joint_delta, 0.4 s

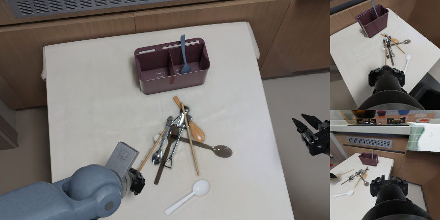R joints -33 14 -57 107 67 14 23, 399 -296 176, 73 23 -64, 30 -95 -1, 22. L joints 21 -44 62 -100 -74 32 -30, 351 95 63, 28 -24 -93, -64 -77 0, 5. Camera 106 60 1154, 34 -5 -94, -14 -99 0

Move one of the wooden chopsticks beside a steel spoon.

L533458424520350469338495
